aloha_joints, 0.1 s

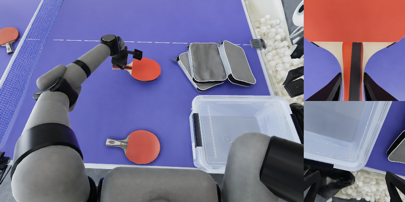R joints -32 121 -31 -110 11 -34 -65, 320 -461 289, 4 5 -100, 95 32 5, 89. L joints -53 24 -52 -64 -23 24 -75, 567 193 91, 0 0 -100, -100 0 0, 30. Camera 49 12 775, 42 2 -91, 4 -100 0
[-0.932, 0.427, -0.904, -1.113, -0.406, 0.415, -1.316, 0.33, -0.559, 2.104, -0.547, -1.918, 0.197, -0.592, -1.132, 0.99]

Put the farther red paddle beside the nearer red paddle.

[-0.932, 0.427, -0.904, -1.113, -0.406, 0.415, -1.316, 0.00, -0.629, 2.166, -0.689, -1.895, 0.176, -0.583, -1.091, 0.99]
